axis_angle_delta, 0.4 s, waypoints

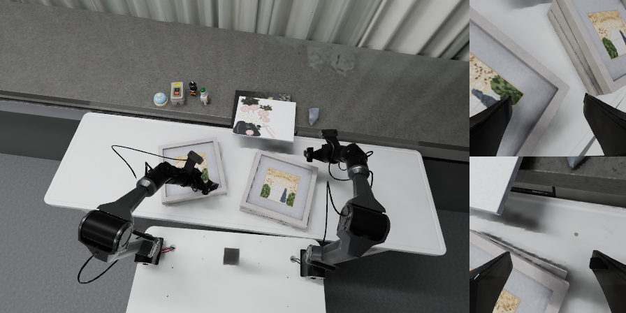R 389 -303 133, 53 21 -82, 19 -97 -13, 85. L 248 115 107, 30 -55 -78, -60 -74 30, 85. Camera -110 6 1001, 46 1 -89, 7 -100 2

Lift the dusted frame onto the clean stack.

right position: -14.3 1.6 -2.6; rotation: 0.55 0.15 0.82 10.8; gripper: 8.5
left position: 0.5 -13.8 -0.4; rotation: 0.17 -0.16 -0.97 12.3; gripper: 8.5
